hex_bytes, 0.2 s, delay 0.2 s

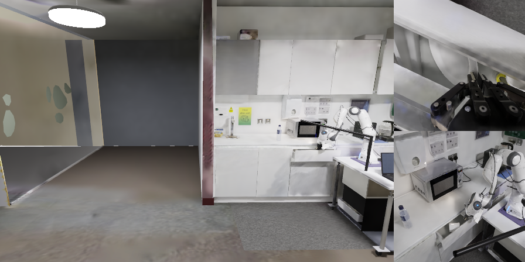R 1628 895 2829, 14 87 47, -89 31 -32, 10. Camera 789, 0 21 98, 100 0 0

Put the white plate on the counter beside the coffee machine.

84B7B07A17A07D662AFFE
